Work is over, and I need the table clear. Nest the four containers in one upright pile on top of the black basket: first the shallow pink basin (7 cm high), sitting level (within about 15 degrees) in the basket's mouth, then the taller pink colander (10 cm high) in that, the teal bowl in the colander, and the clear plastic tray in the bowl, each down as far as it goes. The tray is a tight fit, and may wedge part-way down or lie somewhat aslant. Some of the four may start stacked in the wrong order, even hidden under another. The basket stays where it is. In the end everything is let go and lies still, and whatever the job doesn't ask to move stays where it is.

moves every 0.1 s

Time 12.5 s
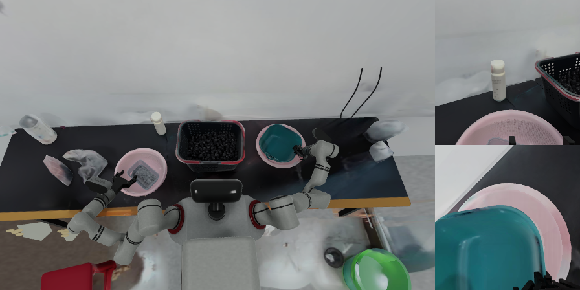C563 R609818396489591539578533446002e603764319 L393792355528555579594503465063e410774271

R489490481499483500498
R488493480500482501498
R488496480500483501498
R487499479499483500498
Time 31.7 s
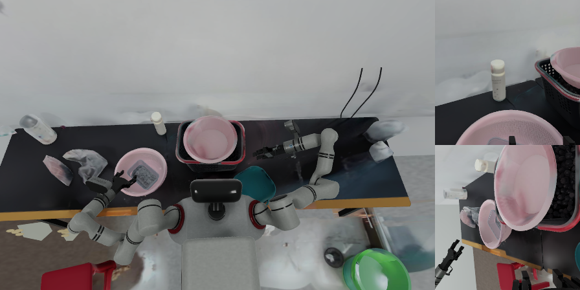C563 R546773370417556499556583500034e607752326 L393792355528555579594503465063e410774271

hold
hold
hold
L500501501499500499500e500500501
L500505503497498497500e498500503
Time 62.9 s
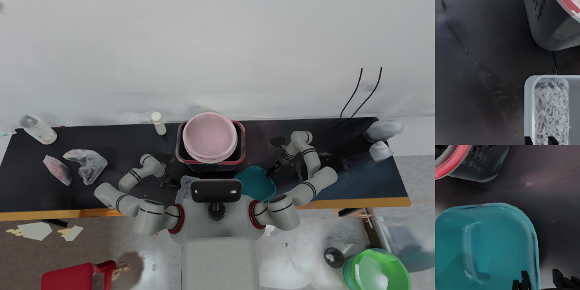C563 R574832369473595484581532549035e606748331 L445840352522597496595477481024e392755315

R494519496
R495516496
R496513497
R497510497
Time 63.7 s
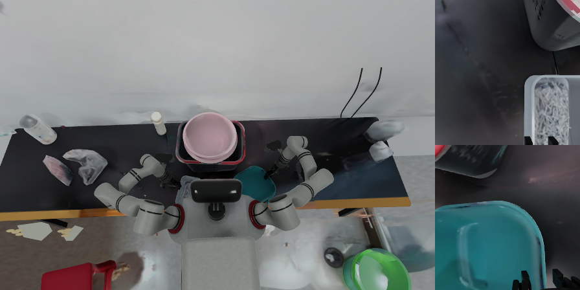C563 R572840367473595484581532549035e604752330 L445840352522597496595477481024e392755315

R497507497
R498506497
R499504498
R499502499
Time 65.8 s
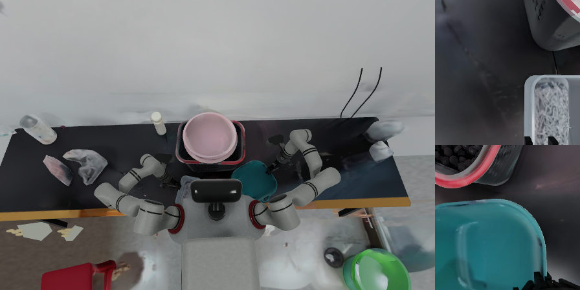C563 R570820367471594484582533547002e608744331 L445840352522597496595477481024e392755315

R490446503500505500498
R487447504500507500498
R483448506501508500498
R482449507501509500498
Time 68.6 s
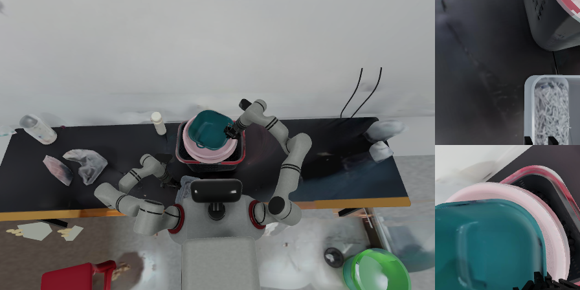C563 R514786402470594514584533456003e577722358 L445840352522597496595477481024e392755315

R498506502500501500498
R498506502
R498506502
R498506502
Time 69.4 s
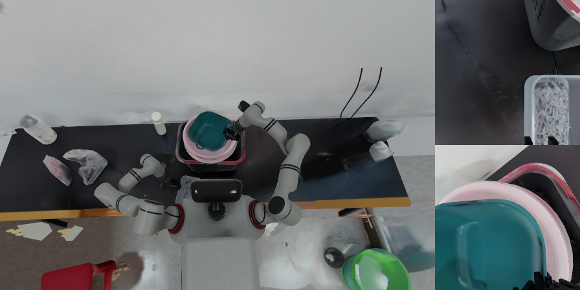C563 R513790403470594514583533456003e576725358 L445840352522597496595477481024e392755315

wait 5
R499508501501501500498
R499517502
R500514500
R499512500
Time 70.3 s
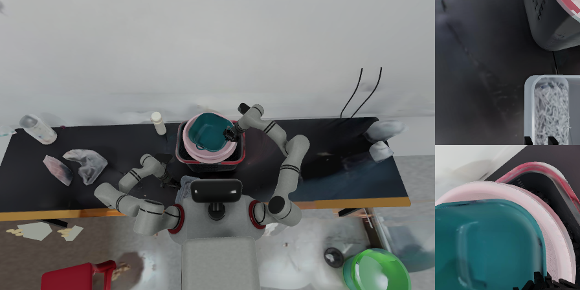C563 R513795404470594516583533455003e577727358 L445840352522597496595477481024e392755315

R498513500
R500514499
R500511499
R499506500
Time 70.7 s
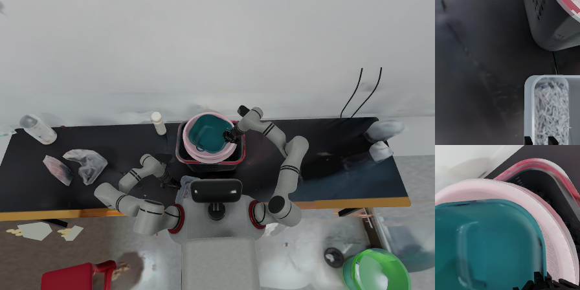C563 R513800404470594516583533455003e577730357 L445840352522597496595477481024e392755315

R499505499
R499505500
R500507500
R500507500
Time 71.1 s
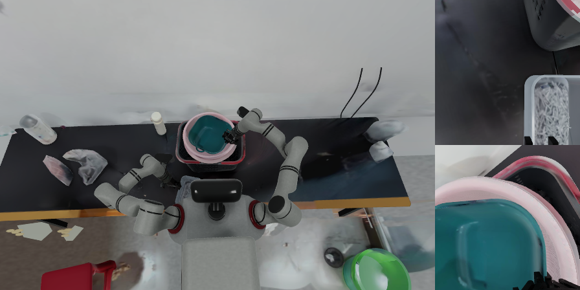C563 R513802404470594516583534455003e577731357 L445840352522597496595477481024e392755315

R500507500
R500505499
R500503499
hold
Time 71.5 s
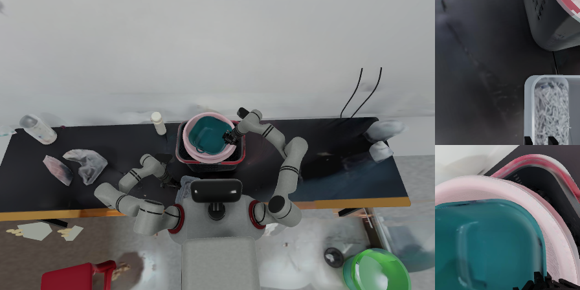C563 R513804404470594516583533455003e577732357 L445840352522597496595477481024e392755315

hold
hold
hold
R500500500500500501514
R500500500500500501510
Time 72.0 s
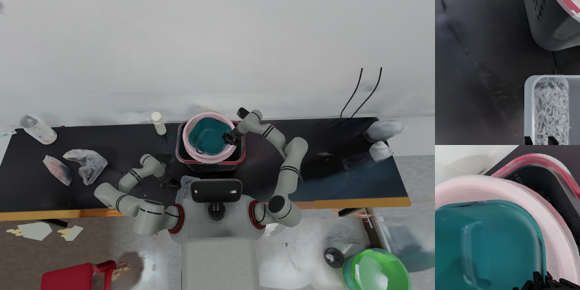C563 R513804404470594516583534455008e577732357 L445840352522597496595477481024e392755315

R501500500500500500507
hold
hold
hold
R504486498
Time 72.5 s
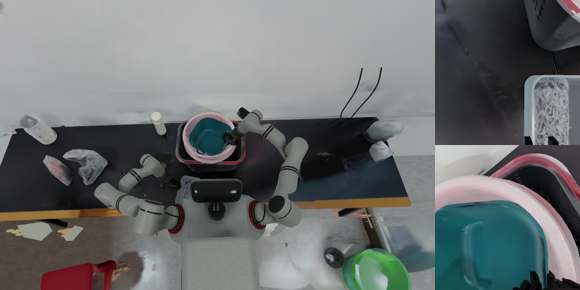C563 R513803403470594515583534455012e578732357 L445840352522597496595477481024e392755315

R508474495
R513465490
R517463482
R521465475
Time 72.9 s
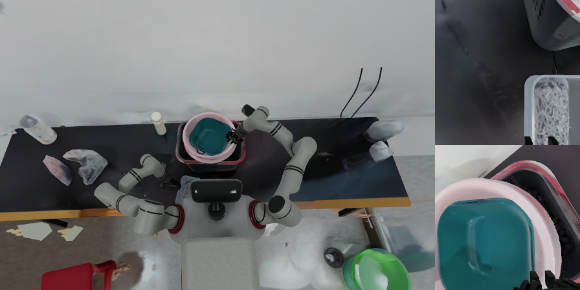C563 R518789397469594516583535456012e584725355 L445840352522597496595477481024e392755315

R524468469
R525467469
R525465471
R524464472
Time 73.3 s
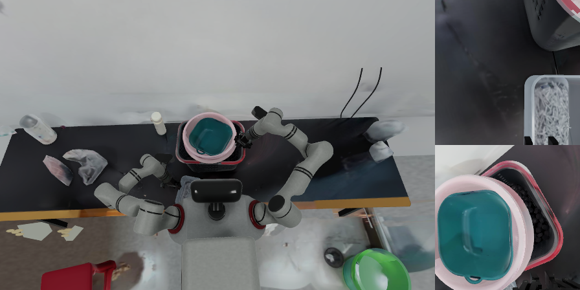C563 R527774385469594516583534456012e595717348 L445840352522597496595477481024e392755315

R524465472
R521468474
R519471476
R512484487
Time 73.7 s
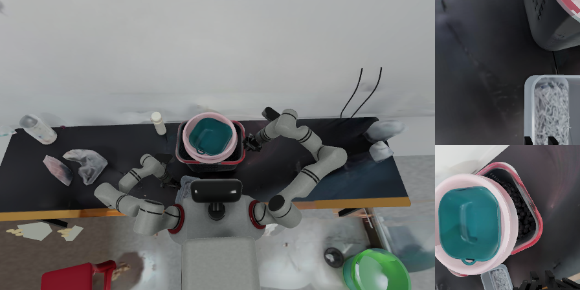C563 R535762375469594516583534456012e601710342 L445840352522597496595477481024e392755315

R505496497
hold
hold
hold
L501508500500499500515
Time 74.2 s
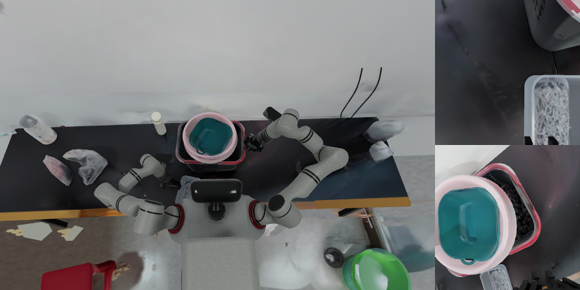C563 R535761374470594516583534456012e601709341 L445840352522597496596477481026e392756315

L502516500500499500515
L503519499499500500509
L503516499
L503512499
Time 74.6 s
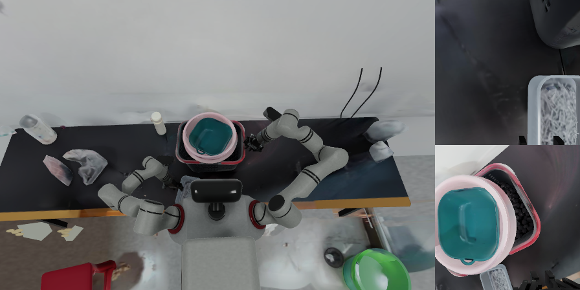C563 R536761374470594516583534456012e601709341 L446847352523597495596477481038e394759315

L502508500
L501507499
L501507500
L501506499
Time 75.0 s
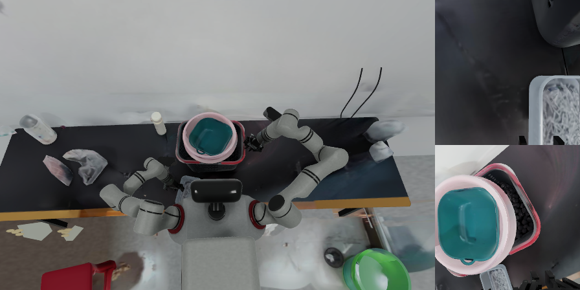C563 R536761374470594516583534456012e601709341 L447849352523597495596477482038e395760315

L501505500
L501505499
L501506499
L500505499
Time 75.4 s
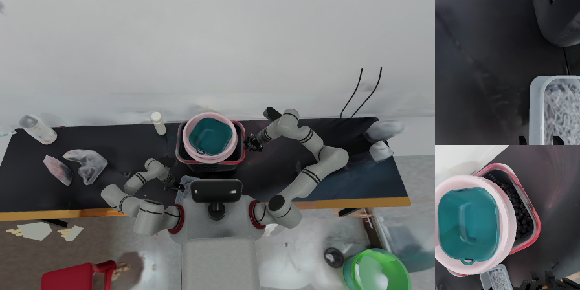C563 R536761374470594516583534456012e601709341 L447851352523597495596477481038e396761315

L500503500
hold
hold
hold
hold
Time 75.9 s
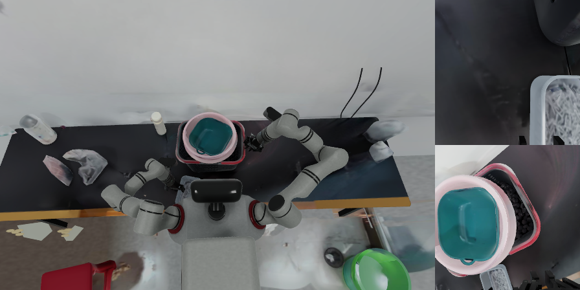C563 R536761374470594516583534456012e601709341 L447852352523597495596477482038e396762315

L499500500500500500462
L500500500500500500462
L500500500500500500476
hold
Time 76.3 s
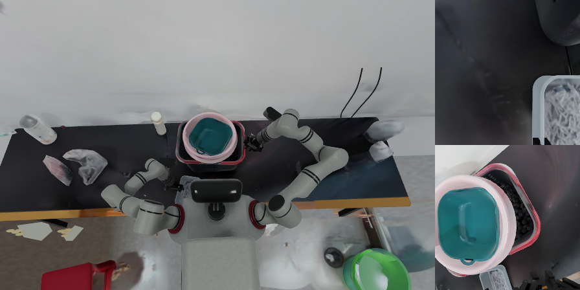C563 R536761374470594516583534456012e601709341 L447852352522597495596477482003e396762315

hold
hold
hold
L500488500
L500476500501500501498
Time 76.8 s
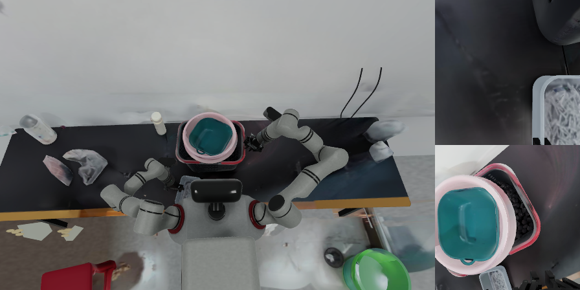C563 R536761374470594516583534456012e601709341 L447849351522597495596477482003e395760315

L499460502
L499450502500499501498
L499446504500498500498
L498445504501498500498
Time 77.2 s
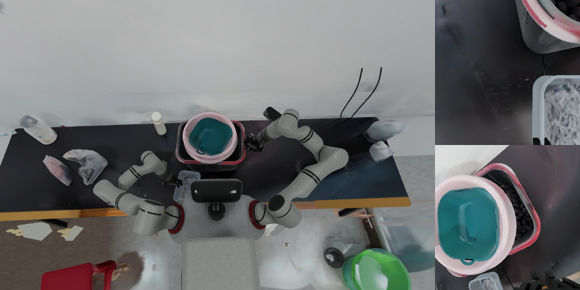C563 R536761374470594516583534456012e601709341 L448828352523597496596477485003e391751319

L498445504501496501498
L498445505501495501498e497475514
L499444506501494500498e499475514
L500445507500492500498
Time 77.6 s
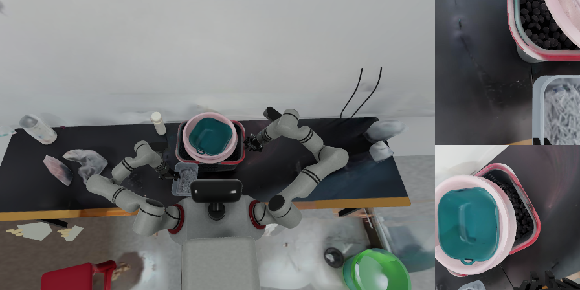C563 R536761374470594516583534456012e601709341 L447805353523597498597477495003e390740324

L505446511500489501498
L508447515501487501498
L514456519502485500498
L518465521501483500498
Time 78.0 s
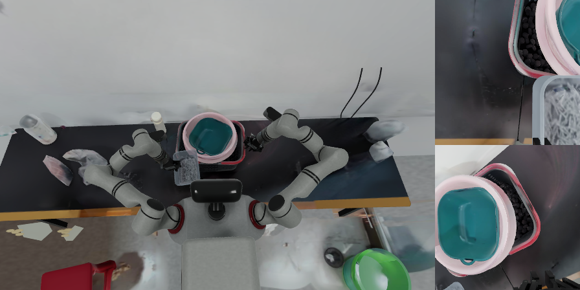C563 R536761374470594516583534456012e601709341 L452786359522597502596478517003e393728332

L521476525501484500498
L522485527501485500498
L516492519501490500498
L517496520501491500498
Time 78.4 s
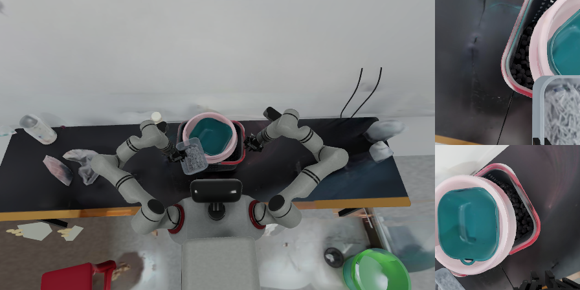C563 R536761374470594516583534456012e601709341 L458781368521598507591478536003e400723340

L520500527500487500498
L521500527501489500498
L521502526501489500498
L522504528500487500498
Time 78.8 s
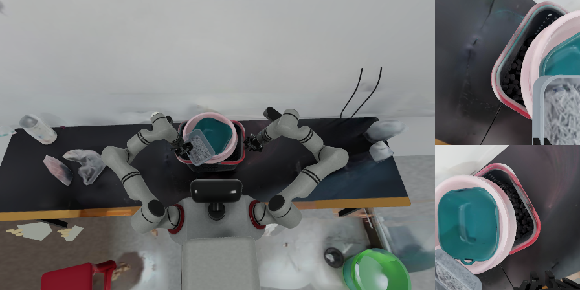C563 R536761374470594516583534456012e601709341 L466782379519598510583479552003e408722346

L520503526501489499498
L520503525501488500498
L521505527500485500498
L518503521501490500498
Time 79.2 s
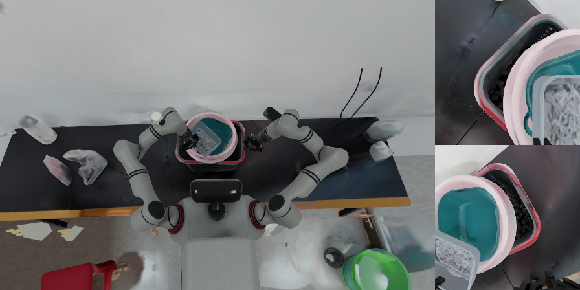C563 R536761374470594516583534456012e601709341 L473784389517598513571479567003e418722351

L517504520501489500498
L520506525501484500498
L516503518501490500498
L513505514501493500498
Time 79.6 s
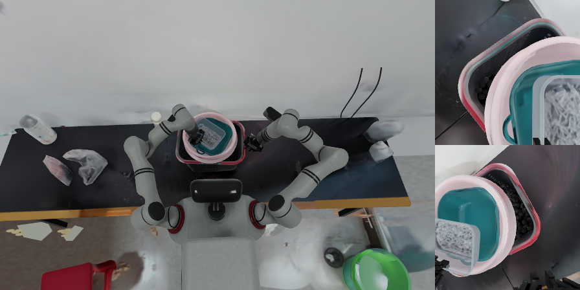C563 R536761374470594516583534456012e601709341 L479786397514598516559479578003e427721354

L511509516500490500498
L512509516500491500498
L510505511501494500498
L506507507501497500498
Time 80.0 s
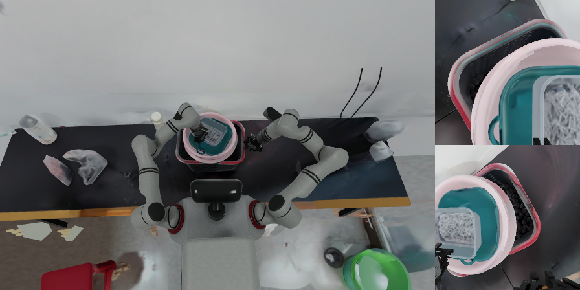C563 R536761374470594516583534456012e601709341 L483790402513598517550479584003e433722355

L503509505
L501509504501498501498
L501507503
L501505503
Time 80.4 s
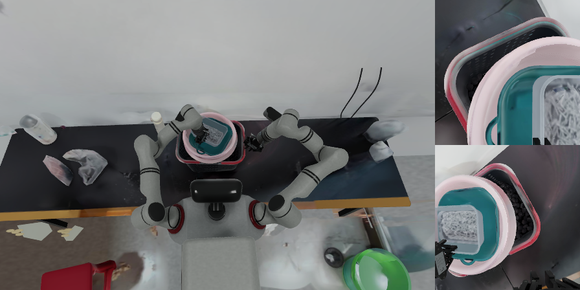C563 R536761374470594516583534456012e601709341 L484793402512598518548479585003e434724356

L501505503
L500505504500499500498
L500505504
L500504503501499500498
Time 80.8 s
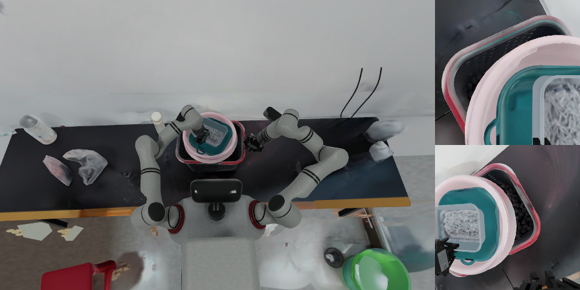C563 R536762374470594516583534455012e601709341 L484795403512598517547479586003e435725356

L500502502
L499501502
L500500503
L500500502
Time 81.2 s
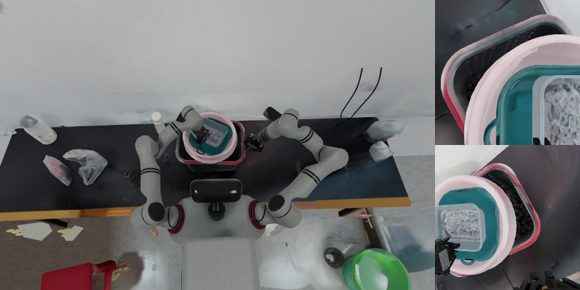C563 R536762374470594516583534455012e601709341 L484796403512598517547479586003e435725356

L500499502
L500499502
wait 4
L500510501497500501498
L500520501495500502498
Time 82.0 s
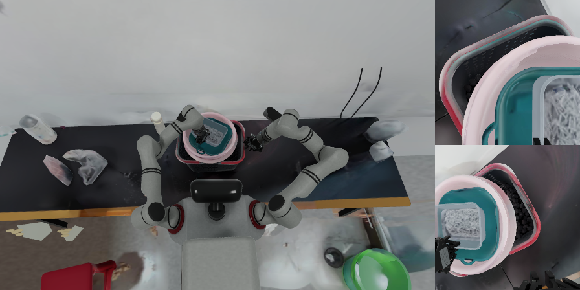C563 R536762374470594516583534455012e601709341 L484798404511598516547481586003e436726356

L501514498497500501498
L502511498498500500498
L500514500
L499515499
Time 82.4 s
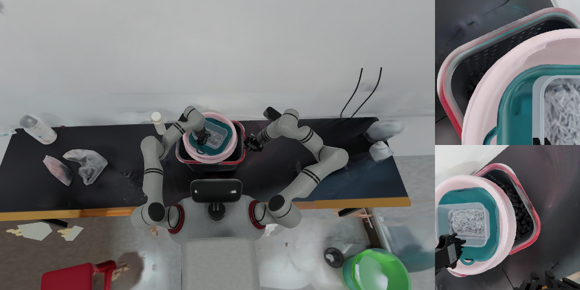C563 R536762374470594516583534455012e601709341 L484804404510599513547484587003e439728356

L500513499499501500498
L500507499
L499506499
L499506499
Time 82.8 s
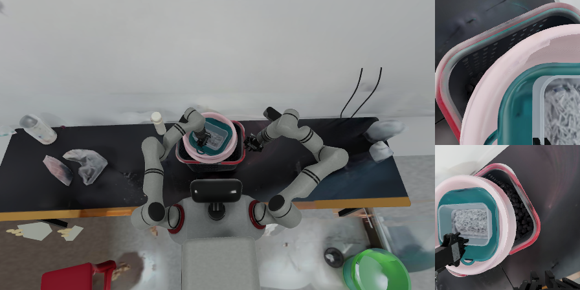C563 R536762374470594516583534455012e601709341 L485807404510599512548484586003e439730356

L499507499
L499506500
L499506500
L499506499
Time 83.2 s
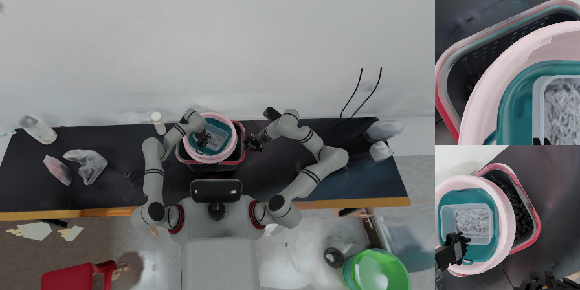C563 R536762374470594516583534455012e601709341 L485809404511599512548484586003e439731356

L499506499
L498504499
L498502500
hold
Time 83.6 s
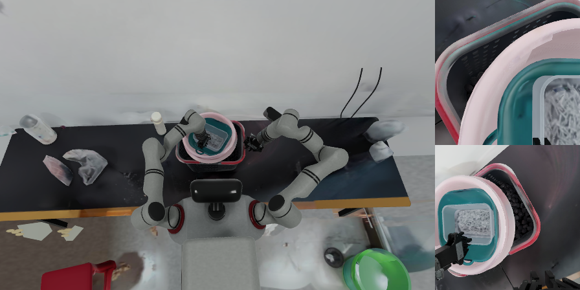C563 R536762374470594516583534455012e601709341 L485810404511599512548484586003e439732355

hold
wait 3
L499501500500499501523
L499501500500499501523
L500500499499500500516
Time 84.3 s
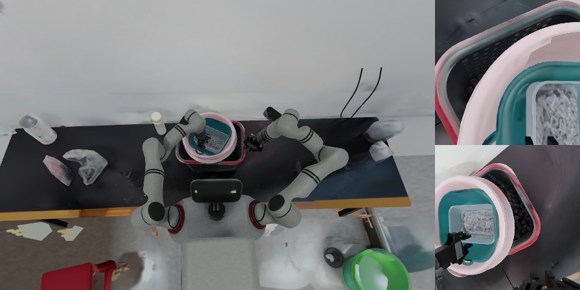C563 R536762374470594516583534455012e601709341 L484810404510599513548484586023e440732355

L501500498
L501500498
hold
hold
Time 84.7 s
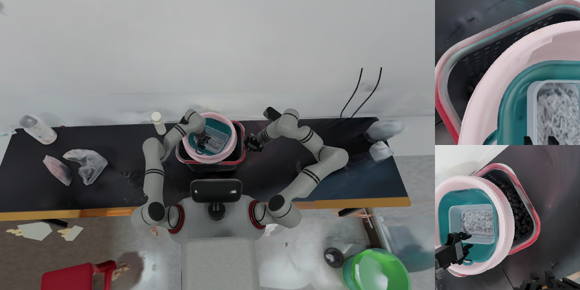C563 R536762374470594516583534455012e601709341 L484810404510599512548485587024e439731356

L499489497
L497478495
L493469489
L489466481
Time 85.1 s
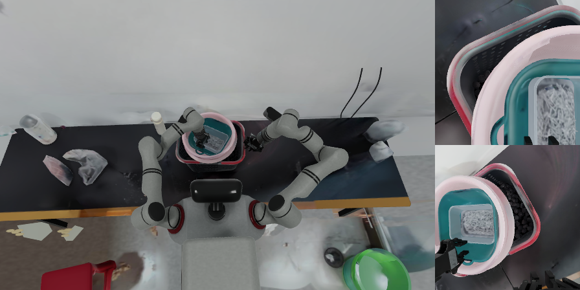C563 R536762374470594516583534455012e601709341 L483801399510599512548485587024e436728356

L486467475
L484468474
L486472476
L487475478
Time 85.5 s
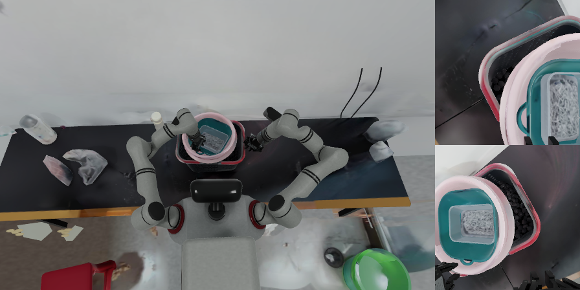C563 R536762374470594516583534455012e601709341 L479788388510599512548485587024e428723354

L492486488
L496496498
hold
hold
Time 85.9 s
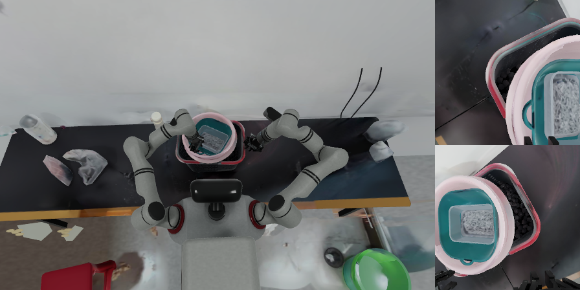C563 R536762374470594516583534455012e601709341 L478786386510599512548485586024e426722354

hold
hold
hold
hold
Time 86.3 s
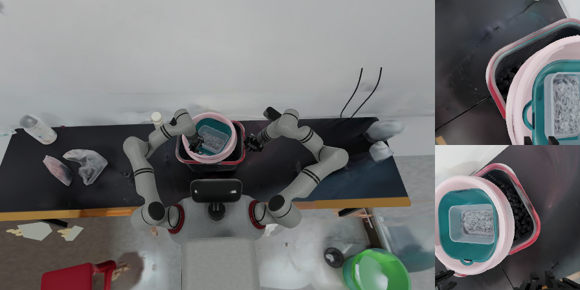C563 R536762374470594516583534455012e601709341 L478786386510599512548485587024e426722354

hold
hold
hold
hold
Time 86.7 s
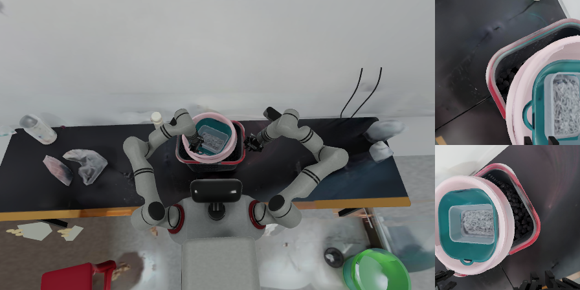C563 R536762374470594516583534455012e601709341 L478786386510599512548485587024e426722354

hold
hold
hold
hold
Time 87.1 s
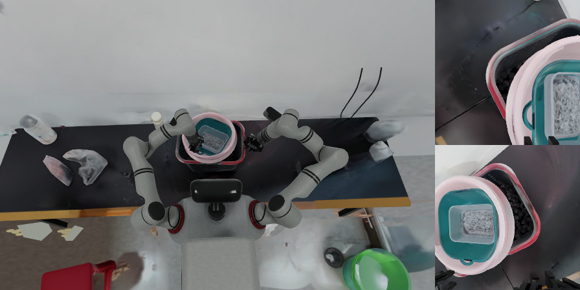C563 R536762374470594516583534455012e601709341 L478786386510599512548485587024e426722354

done
